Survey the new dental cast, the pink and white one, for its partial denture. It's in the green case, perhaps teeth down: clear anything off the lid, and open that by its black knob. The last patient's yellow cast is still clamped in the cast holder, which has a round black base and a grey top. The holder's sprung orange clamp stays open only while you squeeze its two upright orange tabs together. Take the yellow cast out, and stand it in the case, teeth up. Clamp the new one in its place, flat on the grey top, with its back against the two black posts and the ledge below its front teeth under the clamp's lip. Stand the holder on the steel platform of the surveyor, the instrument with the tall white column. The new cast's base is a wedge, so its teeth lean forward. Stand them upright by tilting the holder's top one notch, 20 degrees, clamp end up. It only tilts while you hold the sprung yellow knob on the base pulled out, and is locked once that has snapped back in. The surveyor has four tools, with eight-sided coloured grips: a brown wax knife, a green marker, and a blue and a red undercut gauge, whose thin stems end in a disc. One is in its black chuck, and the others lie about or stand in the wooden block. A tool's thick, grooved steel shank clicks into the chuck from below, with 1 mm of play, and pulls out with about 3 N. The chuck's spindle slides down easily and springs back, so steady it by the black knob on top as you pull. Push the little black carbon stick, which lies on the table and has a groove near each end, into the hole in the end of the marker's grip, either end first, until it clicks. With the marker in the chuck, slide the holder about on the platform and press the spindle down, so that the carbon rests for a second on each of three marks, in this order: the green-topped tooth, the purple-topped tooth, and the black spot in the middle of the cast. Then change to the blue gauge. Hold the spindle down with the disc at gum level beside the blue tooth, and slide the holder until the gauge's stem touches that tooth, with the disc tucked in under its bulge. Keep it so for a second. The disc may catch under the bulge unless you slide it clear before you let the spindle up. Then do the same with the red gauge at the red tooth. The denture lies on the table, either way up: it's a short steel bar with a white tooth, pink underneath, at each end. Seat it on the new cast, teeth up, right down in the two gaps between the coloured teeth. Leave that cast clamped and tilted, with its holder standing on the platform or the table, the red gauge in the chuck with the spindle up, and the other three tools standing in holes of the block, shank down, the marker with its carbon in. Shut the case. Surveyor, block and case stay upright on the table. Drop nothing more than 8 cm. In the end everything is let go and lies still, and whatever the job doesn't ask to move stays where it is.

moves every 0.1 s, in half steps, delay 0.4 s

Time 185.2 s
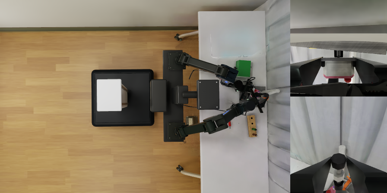C588 R707928261590516541541500409030 L710983264591513460540500592068

L510498487
L512498486
L511498488
L511500488
L507500492
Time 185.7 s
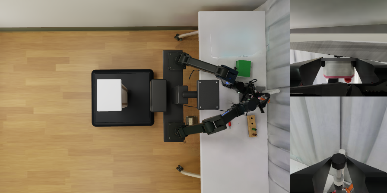C588 R707925261590516541541500409030 L712983259589513457543500590068

L502500496
hold
hold
R498502501500498500527
R498502501500498500527 L500504497
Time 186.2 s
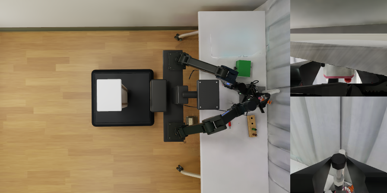C588 R707924261590517541541500409030 L715983258589513457543500590068

R498498507499498498519 L499504498500500500517
R493494521500492497500 L499502498500500500517
R492494522500492497500 L497504500500500500513
R494494518503492498500 L497510502
R496494514503494498500 L498514504
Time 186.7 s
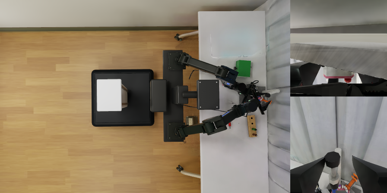C588 R708925259591518538539500408054 L715983257589513457543500590070

R498496507 L498514504
R498498504 L498512504
L500508503
L500504503
R474498487 L474498516
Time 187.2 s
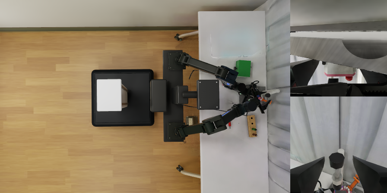C588 R707925261590517540541500409056 L715982257589511456544500590084

R448494473 L450492527
R460486478 L465480517
R481494464504490492484 L470462517497500492500
R486516444506482488484 L456460522
R491514451503486490491 L468466518
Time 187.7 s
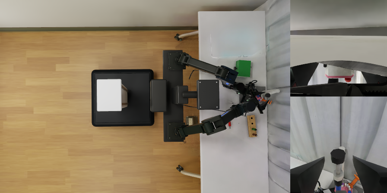C588 R704926260589518541542501409056 L711985259589515457544500590084

R496514475503488490500 L474452518
R496522488501488489500 L466440525
R496530485501490492500 L471440521
R502528486501496492500 L478434517498502497500
R502526496501496492500 L478430517500504500500
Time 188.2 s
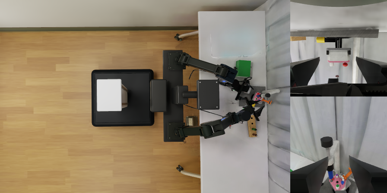C588 R699928250587513548548502412041 L701981264589515457543500590084

R502526499501496494500 L484434515
R502528496 L490436510502506499500
R502530496502498493500 L491434507501508502500
R502528496 L497436505500508500500
R502530496502498496500 L495436504501508502500
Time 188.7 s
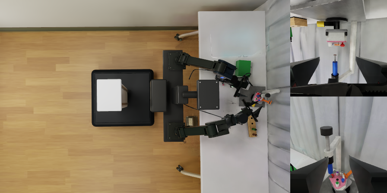C588 R698936248584508553554501416041 L695967269589514456544501590084

R503530498502498493500 L494434505502510503500
R505528496 L497438505503508500500
R504524499503500495500 L495438507501508502500
R506526501504500492500 L495434507502508503500
R504526499503500495500 L497434505500508500500
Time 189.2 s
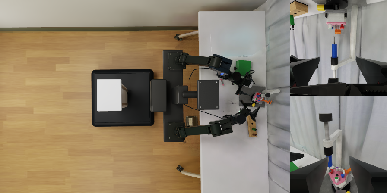C588 R699944248583505555555501417041 L693952271586515452549501587084

R504518515504506492500 L497434502500508500500
R507512531506512488500 L497432502501508502500
R505512529505514491500 L500432500502508499500
R505506532505518491500 L510450487502506499476
R510498528507522489500 L517468476501504502476
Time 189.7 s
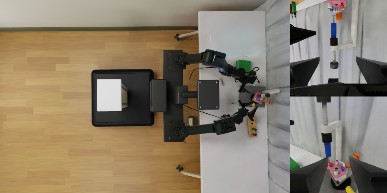C588 R699952248583501555555500417041 L693938273583516447554501584084

R509500531507522492500 L519472472500504500486
R505500519503514495500 L511484481
R506498498502510499500 L510492484
R505498491 L513490482
R503498495 L512490480
